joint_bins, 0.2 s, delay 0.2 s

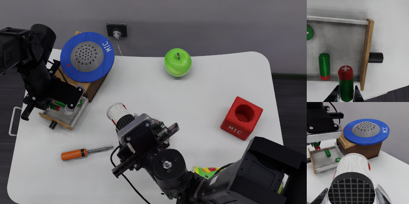R joints 59 114 33 66 23 -2, 290 42 147, 79 56 -26, 60 -80 10, 48. L joints -8 122 87 -56 -2 102, 384 256 70, -8 2 -100, -94 33 8, 13. Camera 7 0 865, 43 -2 -90, 0 -100 2

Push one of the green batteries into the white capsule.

128 128 128 128 128 128 109 125 128 131 113 139 102 0
